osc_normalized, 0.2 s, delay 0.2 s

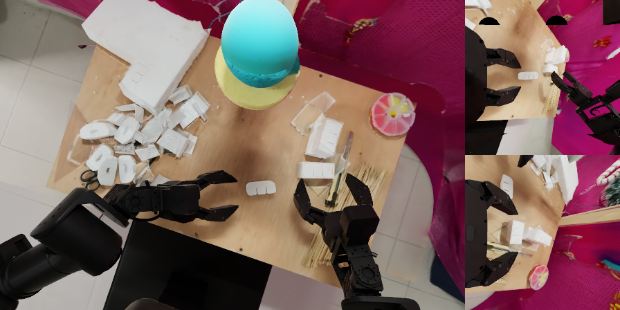R 352 -224 72, 63 29 -72, 43 -90 1, 101. L 245 -35 71, 27 -69 -67, -93 -36 0, 54. Camera 309 -18 749, 3 2 -100, 32 -95 0

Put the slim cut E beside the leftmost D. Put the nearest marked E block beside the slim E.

[-0.016, -0.002, -0.007, 0.005, -0.002, -0.042, -0.87, 0.021, -0.038, 0.009, -0.006, -0.014, 0.024, 0.01]
